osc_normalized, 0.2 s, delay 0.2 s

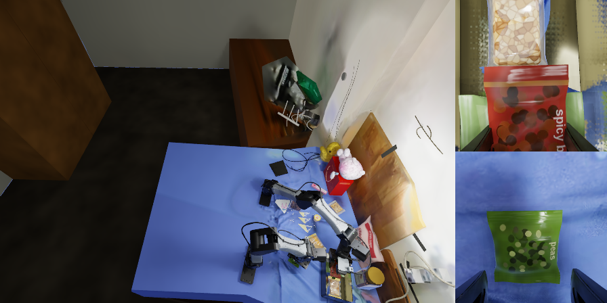R 238 -139 53, 5 15 -99, 93 -36 -1, 61. L 436 -121 54, 0 -48 -88, -100 -5 2, 49. Camera -34 -550 1382, -19 59 -78, 95 30 0

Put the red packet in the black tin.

[0.000, 0.000, 0.000, 0.000, 0.000, 0.000, -0.25, 0.000, 0.000, 0.000, 0.000, 0.000, 0.000, 0.05]
